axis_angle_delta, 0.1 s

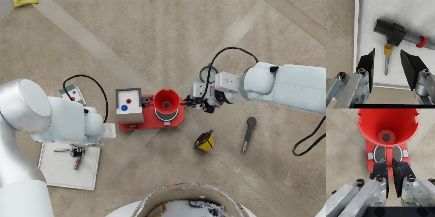R 444 -78 153, 10 64 -76, 99 -15 0, 8. L 369 282 25, 0 29 -96, -100 5 2, 33. Camera 102 24 1435, 25 -3 -97, -11 -99 0

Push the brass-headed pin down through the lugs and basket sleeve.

right position: 0.3 0.0 0.0; rotation: -0.02 0.60 0.80 0.1; gripper: 0.0
left position: -0.2 0.3 -0.7; rotation: 0.55 0.78 0.29 0.1; gripper: 3.4
